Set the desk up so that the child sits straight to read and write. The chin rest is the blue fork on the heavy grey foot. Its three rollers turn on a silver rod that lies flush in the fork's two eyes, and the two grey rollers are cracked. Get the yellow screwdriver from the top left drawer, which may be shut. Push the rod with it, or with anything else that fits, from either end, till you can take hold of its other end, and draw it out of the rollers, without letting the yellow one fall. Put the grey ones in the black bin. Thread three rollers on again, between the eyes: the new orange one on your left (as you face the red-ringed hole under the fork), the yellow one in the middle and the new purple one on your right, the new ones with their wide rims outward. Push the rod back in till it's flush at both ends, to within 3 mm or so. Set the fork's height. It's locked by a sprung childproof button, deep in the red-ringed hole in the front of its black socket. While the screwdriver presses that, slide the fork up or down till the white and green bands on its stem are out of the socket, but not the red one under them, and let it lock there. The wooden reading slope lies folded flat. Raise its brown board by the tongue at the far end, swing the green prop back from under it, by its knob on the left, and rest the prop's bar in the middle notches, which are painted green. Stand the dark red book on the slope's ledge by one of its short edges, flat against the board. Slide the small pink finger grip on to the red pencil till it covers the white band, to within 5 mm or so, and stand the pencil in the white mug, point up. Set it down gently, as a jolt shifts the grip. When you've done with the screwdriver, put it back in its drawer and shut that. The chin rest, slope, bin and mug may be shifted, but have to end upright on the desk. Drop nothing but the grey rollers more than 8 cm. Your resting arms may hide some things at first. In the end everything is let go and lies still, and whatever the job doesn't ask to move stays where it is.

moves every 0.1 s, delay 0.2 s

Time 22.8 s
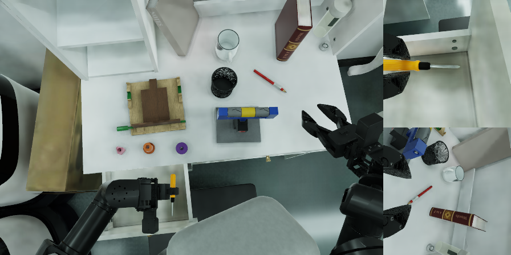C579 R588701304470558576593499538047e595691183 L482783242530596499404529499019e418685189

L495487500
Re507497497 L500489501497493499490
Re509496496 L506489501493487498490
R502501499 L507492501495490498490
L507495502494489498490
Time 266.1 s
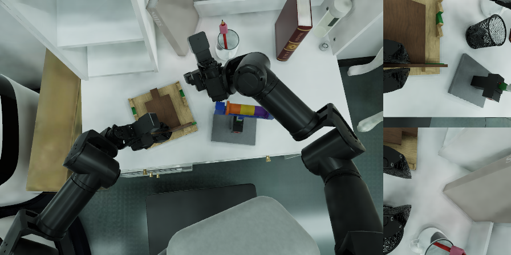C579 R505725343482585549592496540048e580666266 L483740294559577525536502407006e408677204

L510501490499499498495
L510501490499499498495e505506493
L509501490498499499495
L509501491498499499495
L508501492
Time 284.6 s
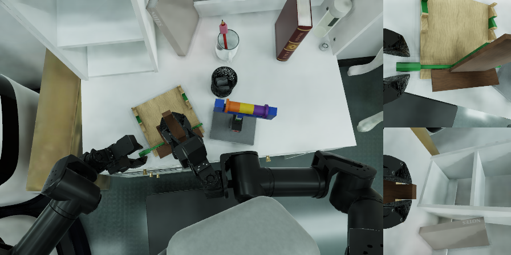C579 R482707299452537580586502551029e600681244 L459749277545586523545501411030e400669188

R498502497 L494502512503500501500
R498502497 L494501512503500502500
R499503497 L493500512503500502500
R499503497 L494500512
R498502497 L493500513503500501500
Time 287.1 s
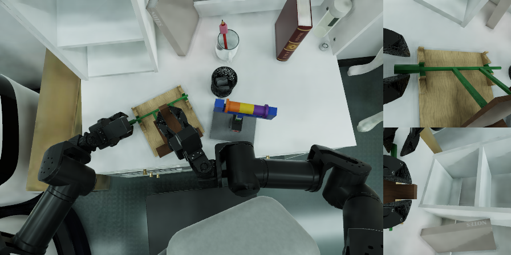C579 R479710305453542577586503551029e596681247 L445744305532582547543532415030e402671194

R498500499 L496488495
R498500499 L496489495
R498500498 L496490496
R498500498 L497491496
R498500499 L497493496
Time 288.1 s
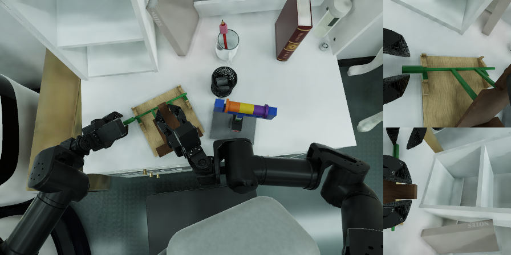C579 R479711307453543577586503551029e595680247 L443736303532581549542535416030e399667191

R498500498 L498496497
R498500498 L499496497
R498500499 L498496497
R498500499 L498496498
R498499498 L498496498
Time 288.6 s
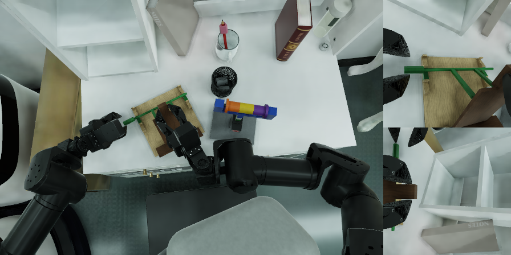C579 R479711307453543577586503551029e595680247 L442734301532581549542535416030e398666190

R498499498 L499496497
R498500498 L499497497
R498500498 L499497497
R498499498 L498496498
R498499498 L498496498
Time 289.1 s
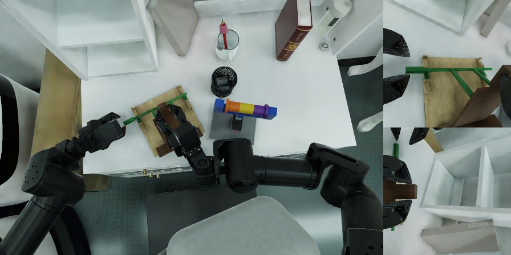C579 R479711307453543577586503551029e595680247 L442732301531581549542535416030e397665189

R498500498 L498496497
R498500498 L499498497
R498499498
R498499498
R498500498
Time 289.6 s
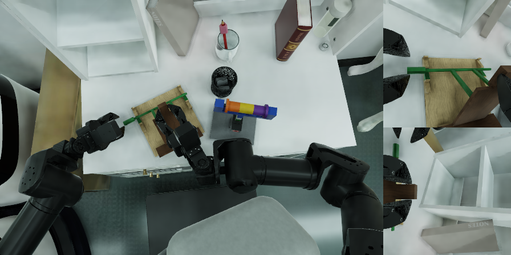C579 R479711307453543577586503551029e595680248 L441731300531581549542535416030e397664189

R498500498
R498499498
R498499498
R498500498
R498500498
R498499498
R498499498
R498500498
R498500498
R498499498
R498499498
R498500498
R498500498
R498499498
R498499498
R498500498
R498500498
R498499498
R498499498
R498500498
R498500498
R498499498
R495504505498500500500
R493507510497500499500
R492507511497500499500
R495503506
R495503505498500500500
R495503505
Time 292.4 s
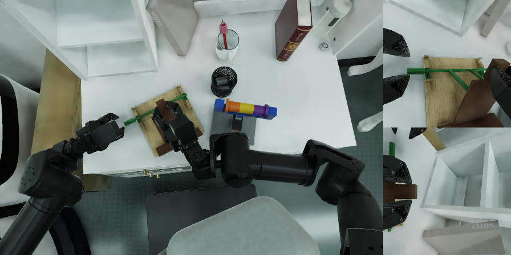C579 R477714310454547576586503550029e592680249 L441731300531581549542534416030e397664189

R495503505499499500500
R496502504499499500500
R496501504
R496501504499500501500
R496501504498500501500
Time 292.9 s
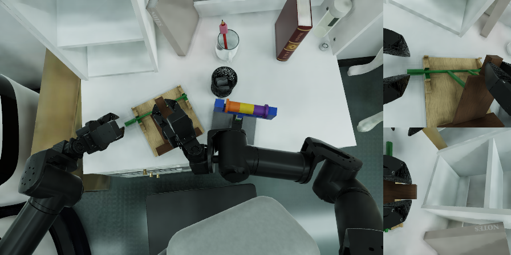C579 R475716313455549574586503550029e590680250 L441731300531581549542534416030e397664189

R496501503
R497499502
R497498501
R498498500
R498498500
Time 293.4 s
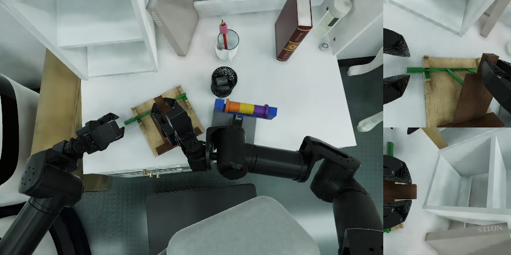C579 R475718314455550574586504550029e589680251 L441731300531581549542534416030e397664189

R498498500
R498498500
R498498500
R498498500
R498498500500500500540
R498498500500500500540
R500498501500500500540
R502498502501501500526
R502498503501501500514
R502499502500500500506
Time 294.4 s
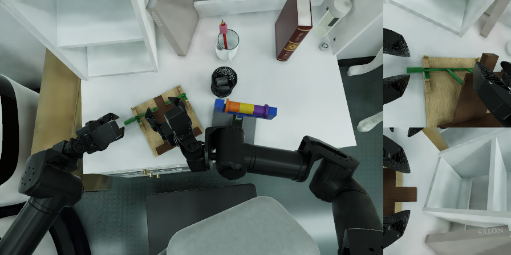C579 R474718313454551573586505551074e588680251 L441731300531581549542534416030e397664189

R501499501
R502498503
R502498503
R502498503
R502498503
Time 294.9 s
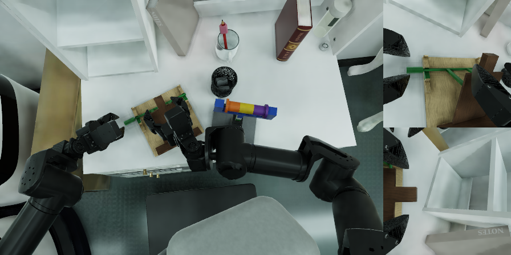C579 R474718313454551573586505551080e589679251 L441731300531581549542534416030e397664189

R502498503
R508486493
R513475483
R521463489
R529456498
R530457512502500500500
R525465515e520487503
R525473517501499499500e518489501
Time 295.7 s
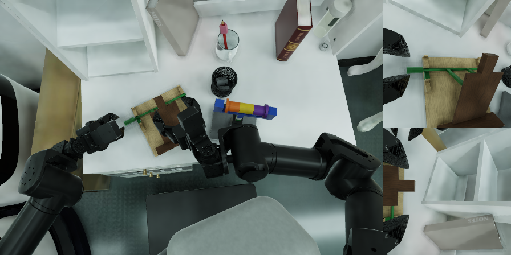C579 R485701310454551572586505551080e599675252 L441731300531581549542534416030e397664189

R524475516
R527476518
R527478517
R529482518
R530484517502500500500
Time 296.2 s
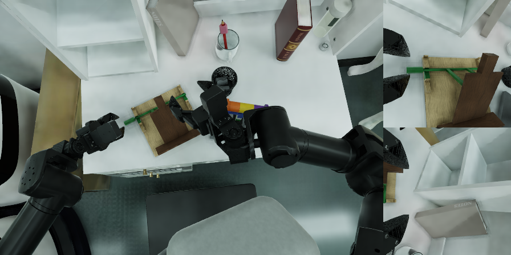C579 R498689318453552572585504553080e610667253 L441731300531581549542534416030e397664189

R532488518
R532491518502501501500
R533495518e521492484
R534499517502502500500e519494483
R535503517502504501500
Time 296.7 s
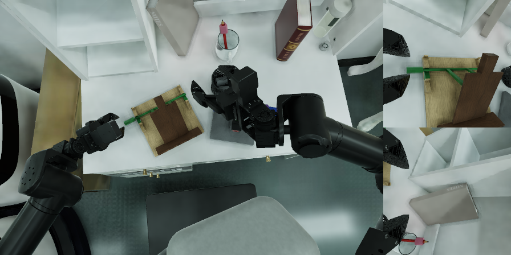C579 R511684326452549573585504553080e621659250 L441731300531581549542534416030e397664189

R535505517502504501500
R534509515501503500500
R534509515502503500500
R534511515502504501500
R534513514502504501500
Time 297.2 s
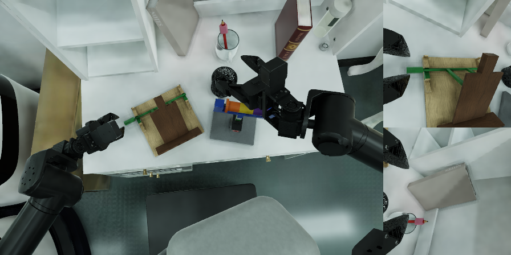C579 R529686335454545577587504549080e631655241 L441731300531581549542534416030e397664189

R533514514503505500500
R534514514503505500500e506502485
R532515512502505501500e505503485
R534514513503507501500
R533515513504507500500
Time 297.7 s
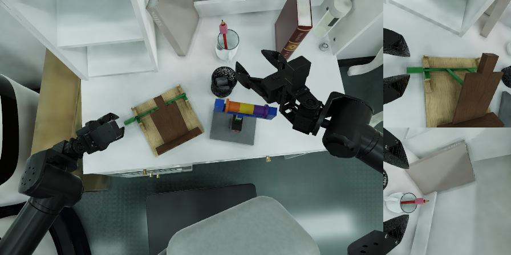C579 R543691342459540582590503544080e635653234 L441731300531581549542534416030e397664189

R533516512504507500500
R534515512504507500500
R534515511504507500500
R534513511505509500500
R533512511505509500500
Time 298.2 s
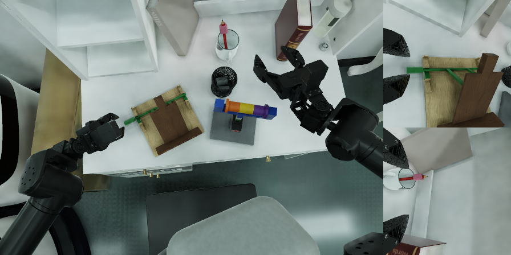C579 R559696349469533589595502533080e637655229 L441731300531581549542534416030e397664189

R532512511505510501500
R534511512506511500500e491520491
R531509510506510500500e489521491
R528507508506509501500
R522505507505508500500
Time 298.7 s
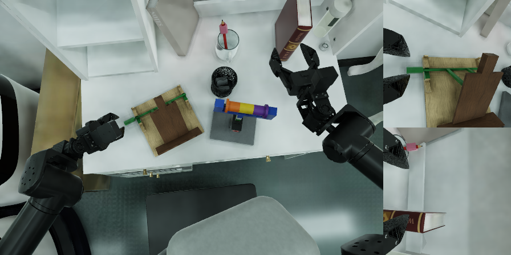C579 R576701356484522596599500516080e635661226 L441731300531581549542534416030e397664189

R512505503502504500500
R510502503502503500500
R512501504503504500500
R511502503502504500500
R509502502502504500500
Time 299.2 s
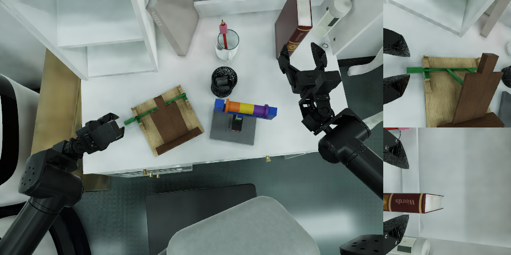C579 R585702359495514599600500505080e631666225 L441731300531581549542534416030e397664189

R507500502502503500500
R506502502501502500500
R507501502502502500500
R506500502502502500500
R505501502501502500500
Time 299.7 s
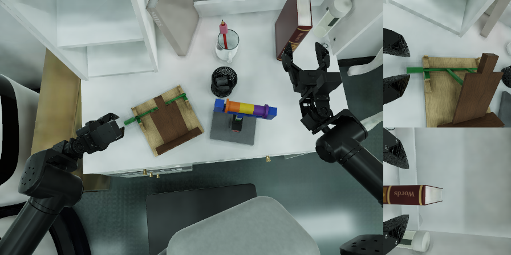C579 R588703361499512599600500501080e630668225 L441731300531581549542534416030e397664189

R504500501
R502499501
R502499500
hold
hold
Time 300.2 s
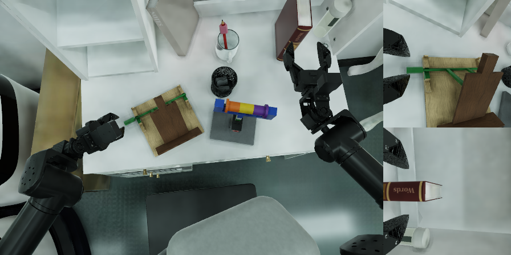C579 R590703361501511599600501499080e628670225 L441731300531581549542534416030e397664189

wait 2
R500501513
R500503527
R499501533
R500501532
R499500519
R499501517
R499503519
